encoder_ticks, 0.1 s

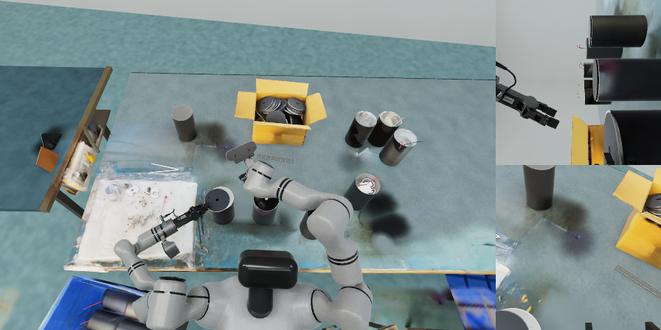R joints -41 -74 -13 -65 -49 -55 216, 454 26 274, 53 5 -85, 41 -89 20, 63. L joints -4 -112 50 68 75 97 4, 355 198 169, 56 -83 0, 1 0 -100, 17. Camera -82 45 1189, 53 0 -85, 2 -100 2
1583,1211,1902,1310,1495,1418,4507,63,1999,769,2617,2824,2904,3152,2089,17

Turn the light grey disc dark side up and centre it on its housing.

1583,1211,1902,1310,1495,1418,4507,64,2012,788,2623,2873,2916,3145,2039,17
